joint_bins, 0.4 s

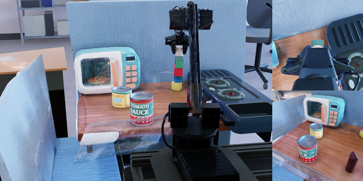R joints -11 39 -37 -1 56 5, 518 -101 151, 49 -12 -87, -25 -97 0, 28. Camera -661 218 442, 93 -13 -35, -14 -99 -1

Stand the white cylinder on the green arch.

128 130 134 128 120 128 80
